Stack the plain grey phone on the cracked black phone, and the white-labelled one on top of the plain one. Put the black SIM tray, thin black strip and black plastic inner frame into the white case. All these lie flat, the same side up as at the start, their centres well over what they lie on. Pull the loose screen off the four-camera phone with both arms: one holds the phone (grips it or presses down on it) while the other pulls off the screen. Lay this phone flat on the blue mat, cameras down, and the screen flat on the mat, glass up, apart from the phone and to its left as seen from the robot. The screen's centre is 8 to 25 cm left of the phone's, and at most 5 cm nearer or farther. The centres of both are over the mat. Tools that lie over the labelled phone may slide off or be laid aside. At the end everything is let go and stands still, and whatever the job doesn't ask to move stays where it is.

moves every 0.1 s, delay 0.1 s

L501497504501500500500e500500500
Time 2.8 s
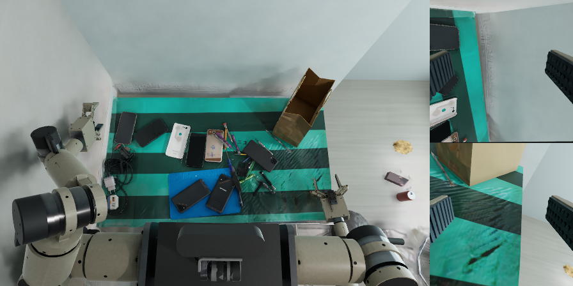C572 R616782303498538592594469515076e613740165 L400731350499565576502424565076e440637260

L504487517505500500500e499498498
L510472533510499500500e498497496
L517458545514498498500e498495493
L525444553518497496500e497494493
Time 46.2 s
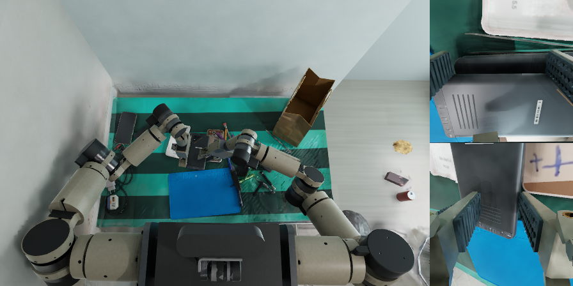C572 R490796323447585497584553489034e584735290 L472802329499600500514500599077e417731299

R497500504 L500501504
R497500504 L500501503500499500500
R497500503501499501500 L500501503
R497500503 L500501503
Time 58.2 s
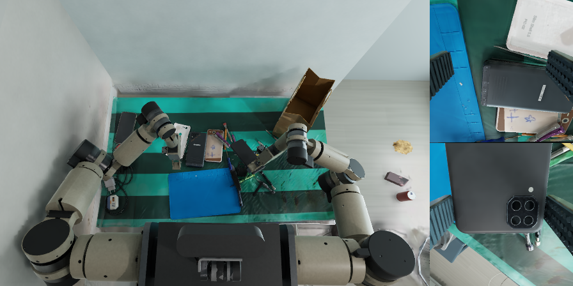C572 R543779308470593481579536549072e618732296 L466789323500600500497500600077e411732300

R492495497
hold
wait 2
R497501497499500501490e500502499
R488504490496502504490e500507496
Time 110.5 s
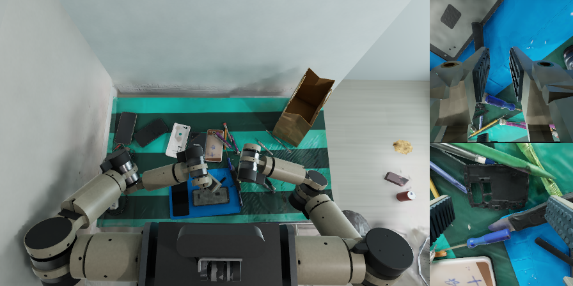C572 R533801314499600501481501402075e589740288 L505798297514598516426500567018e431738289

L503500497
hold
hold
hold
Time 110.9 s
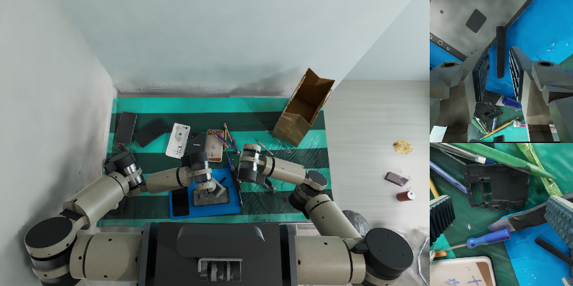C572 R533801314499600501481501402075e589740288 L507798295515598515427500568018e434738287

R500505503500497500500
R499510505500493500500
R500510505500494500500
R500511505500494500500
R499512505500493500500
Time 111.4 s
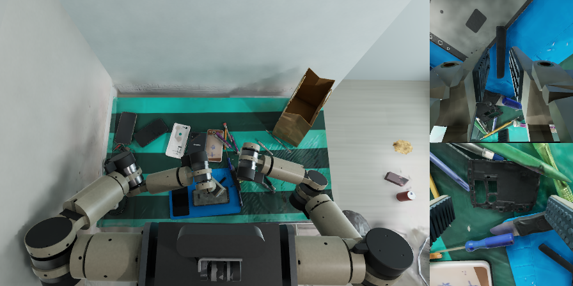C572 R532805316499600502489501401075e589740288 L507798295515598515427500568018e434738287

R500510504500494500500
R501508502500497500500
R500507501
R500504498
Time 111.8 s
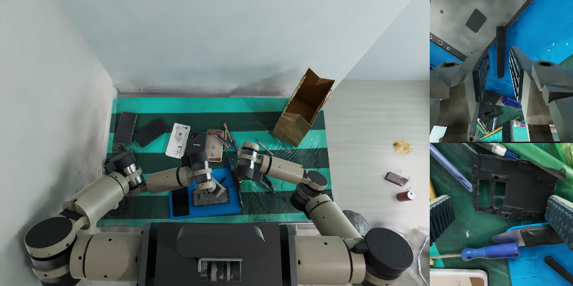C572 R532809317498600501495501400075e590741287 L507798295515598515427500568018e434738287

R500501496
R499502496
R499503496
R500501497 L503502503
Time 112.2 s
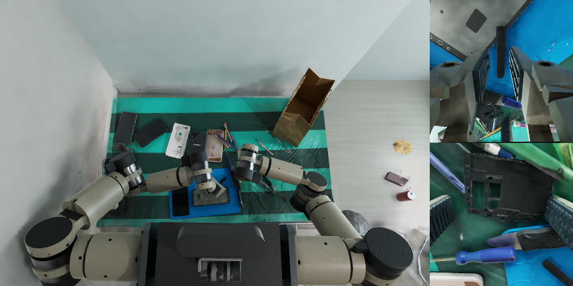C572 R532810316498600501496501400075e590742287 L507798295515598515427500568018e434738287

R500500499 L505504506501501499500
R500501500 L505505506
L505505506
L504503504e503495502
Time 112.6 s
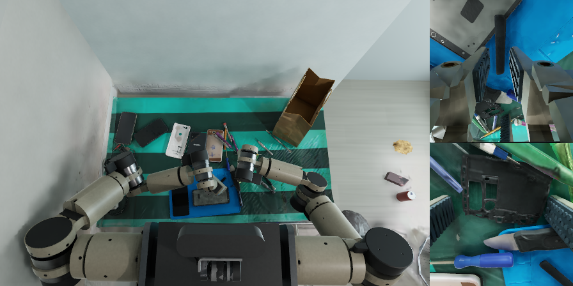C572 R532810315498600501496501400075e590742286 L510800297516597516427500569018e435738287

R500500499500500500495 L503502504e502495503
R500500498500500500495 L503502505
L504503504500501500500
R500500499 L504503504
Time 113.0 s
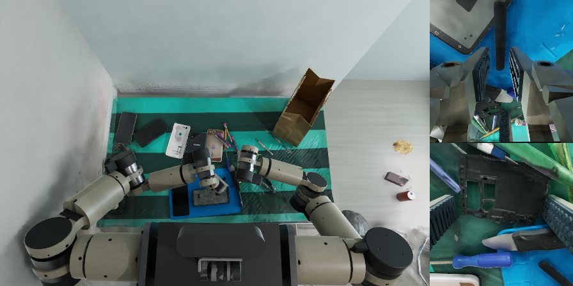C572 R532810315498600501496501400072e590742286 L511801299516597516427501569018e436736287

R500500499 L503502503
R500500499 L502502503
R500500499 L502502503
R499500499 L502501502
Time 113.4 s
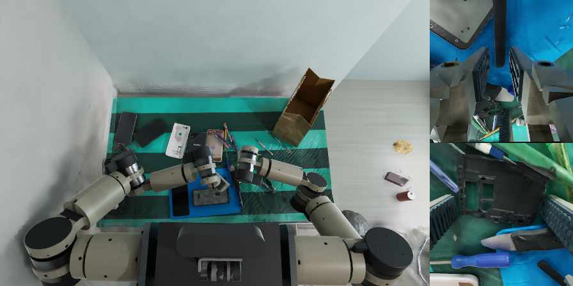C572 R532810315498600501496501400071e590742286 L513802300516597516428501569018e437736287

R499500499 L502501502
R500500499500500500495 L501502501
R500500499500500500495 L500503500
L500503500
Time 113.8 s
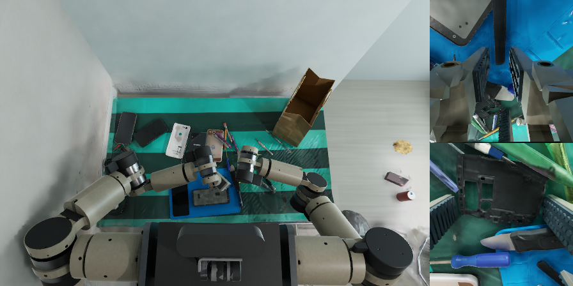C572 R532810315498600502496502400071e590742286 L513802301516597516428501569018e437736287

R500500499500500500506 L500502500
L500502500
R500499500 L500503500
L499503500
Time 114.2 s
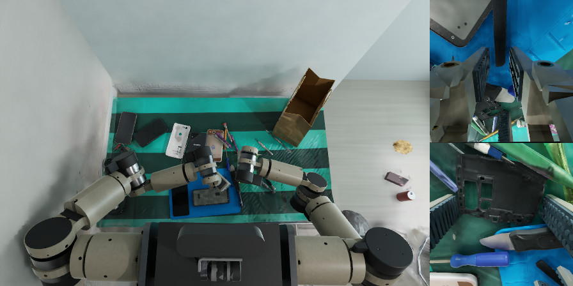C572 R532810314498600502496502400070e590742286 L513803301516597516428501569018e437736287

L499503500
L500502500
R500499499499500500504 L500502499
L500502499
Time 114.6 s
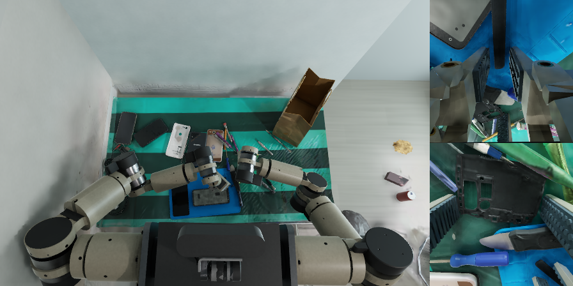C572 R532810314498600501496501400068e590742286 L513804301516597516428501569018e437736286

R500499500 L500503500
R500499500500500500490 L500502500500501500481
R500499500500500500483 L500500500500501500481
R499500500500500500485 L500500500500500500491
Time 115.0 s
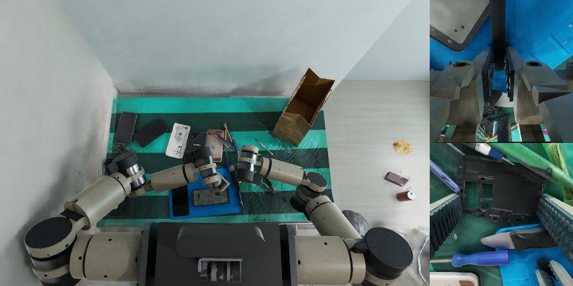C572 R532809315498600501496501400064e590742286 L513805301516597516428501570009e437737286

R499500499500500500485 L499500500500500500492
R500500499500500500485 L499500500500500500492
L500500500500500500492
hold
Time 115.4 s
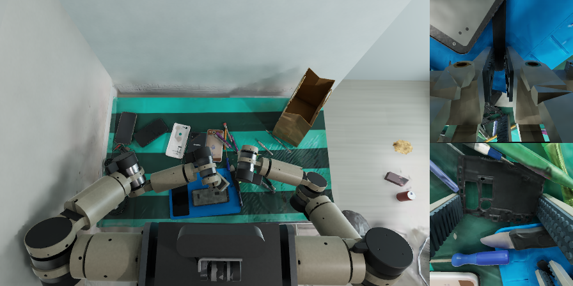C572 R532809314499600501495501400064e590742286 L513805301516597516428501570009e437737286

hold
R500498500 L500500502
R500497500 L499499504
R498496502 L499498505
R497496503 L500498505
R495496505 L500496504
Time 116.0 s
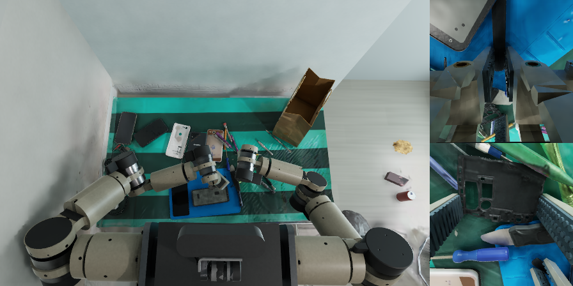C572 R531808315499600501495501400064e589741287 L513805303516597516428501570009e436736287

R494496506 L500494502
R493495507 L500493502
R493493507 L500492503
R495490504 L500490503
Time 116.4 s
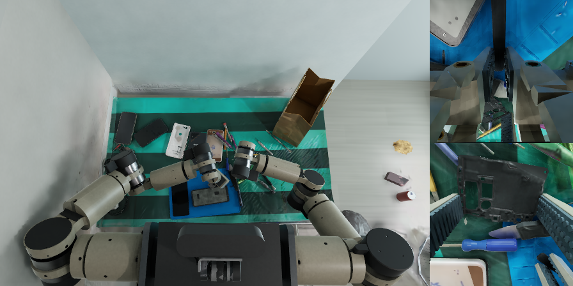C572 R529806317499600501495500400064e586738288 L513802304516597516428500570009e437735288

R497488502 L500488502
R498483501501507502490 L493483506501493503492
R498478501502515505490 L487478510503485506492
R498477500503517506490 L482476514504483507492
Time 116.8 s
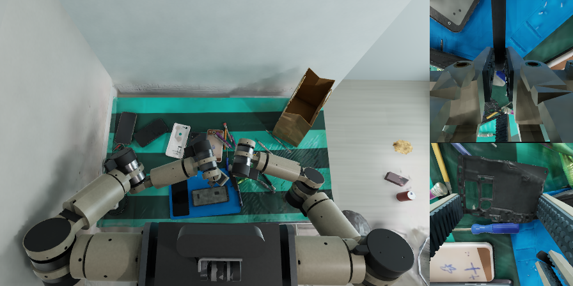C572 R527800318496600502487501401064e586736289 L510796306511598518423497564009e438731289

R497477499502517506490 L477476517504484506492
R498487500501509503490 L487486510502491503492
R500497500 L498497503
hold
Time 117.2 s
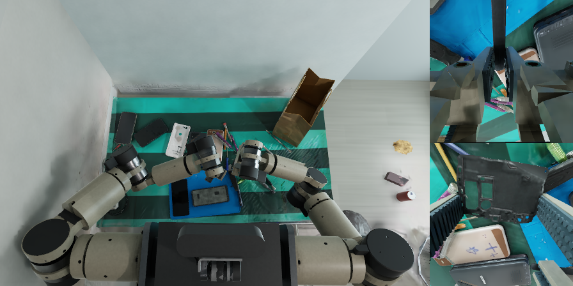C572 R527793318491599506470503405064e588738289 L504789311501597523413489549009e441726290

hold
hold
L488503511501498501492e493502503
L458512537502490504492e476507511
L423520562503482507492e458511517
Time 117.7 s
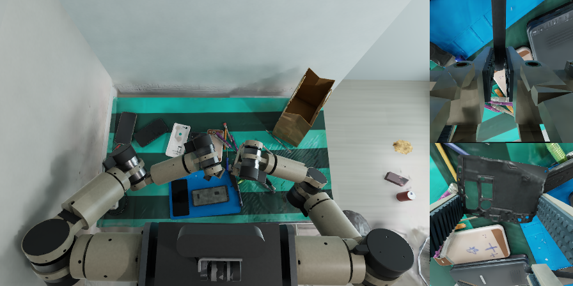C572 R527793318491599506470503405064e588738289 L499790315499597524412487545009e437727292

L401519570504479509492e447512518
L402514559504481509492e450509514
L432508536503487506492e466505508
L473502513501495502492e486502503
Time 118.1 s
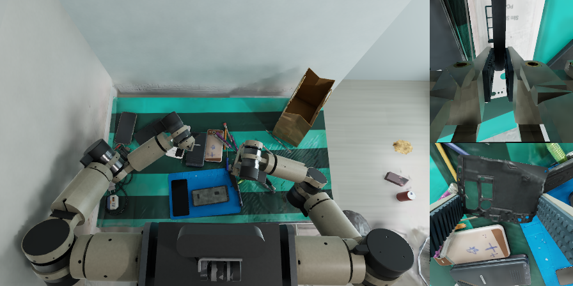C572 R527793318491599506470503405064e588738289 L462797342480594527405475519009e420731298

L496500502
hold
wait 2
R497501500500501501490e499500499
R489504497501505501490e496501498
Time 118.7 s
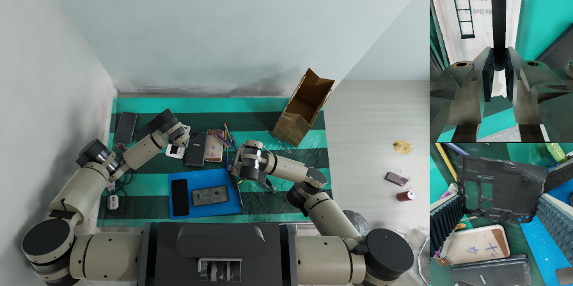C572 R526793318491599506469503405064e588738289 L459797344479594527405474516009e417731299

R480508493502510502490e492501496
R473510491502513504490e489502494
R470511488502514504490e488502492
R469511487501514505490e487502492
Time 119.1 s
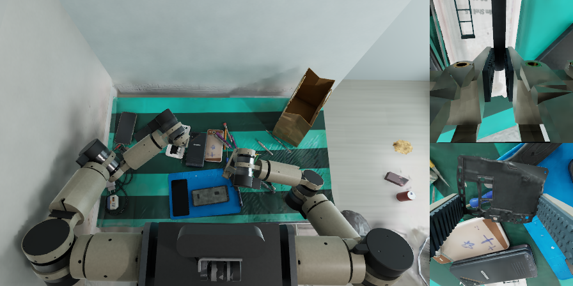C572 R517796315488599510454504411064e585738287 L459797344479594527405474516009e417731299

R471510487501513505490e489502493
R478508488501510504490e491501494
R487504492501506502490e494501496
R495502497e497500498
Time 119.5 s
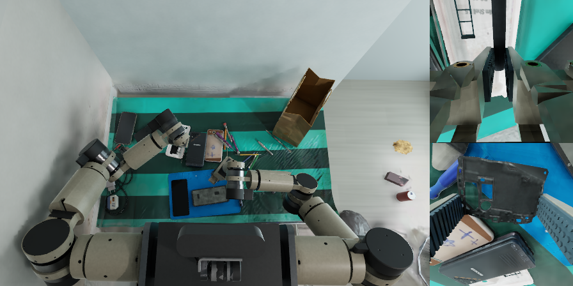C572 R506800311484598515439502421064e580739284 L459797344479594527405474516009e417731299

hold
hold
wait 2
R500504500 L500505500
R500508500499499501490 L500510500
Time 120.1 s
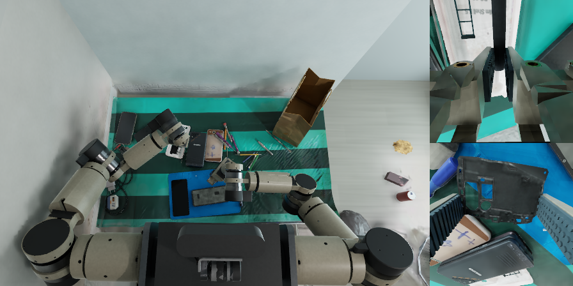C572 R505800310484597515438502422064e580739284 L459798344479594527405474516009e417732299

R500509500 L499511499
R501510500 L499511499
R501509500 L500509500
R500507500 L500507500
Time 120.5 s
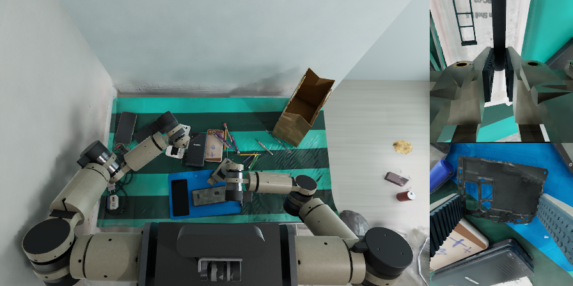C572 R505804310482597514438500421064e580741283 L459802343479594527405474517009e417734298

R500504500 L500505500
R500502500 L500503500
R500501500500500500514e501496504 L500501500500499500514
R500501500500500500513e501496504 L500500500500499500511
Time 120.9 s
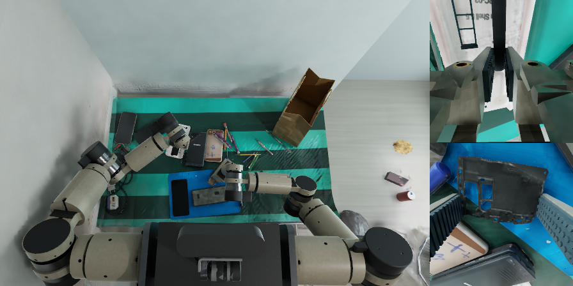C572 R505806310483597514438500421064e581741283 L459804344479594527405474516009e417734297

R501500502500500499511 L500500500500500500508
hold
hold
hold
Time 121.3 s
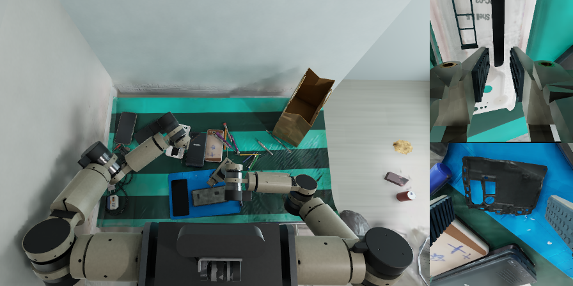C572 R505806310483598514438500421075e581740284 L459804344479594527405474516019e417734297

hold
R500499500 L500498500
R500497500 L500497500
R500491500 L500491500
R500486500 L500486500
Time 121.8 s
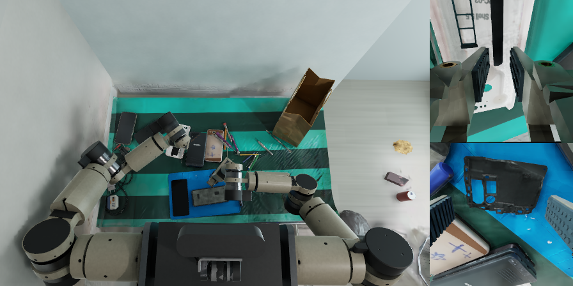C572 R506805310483598514438501421075e581740284 L458803343478594527405474516019e417734297

R507481500 L506482496499507497540
R515478499 L513478491497515494540
R523477499 L518477486497517494531
R528477499 L522477483497516494512
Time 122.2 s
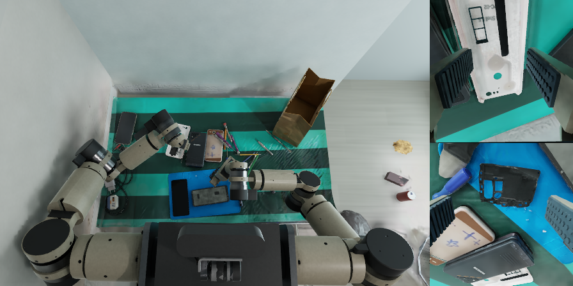C572 R510797309483598514439501421075e583738287 L463794340488596526407480531054e414732299

R517487500 L514487490498509497500
R504497500 L503497498
hold
hold
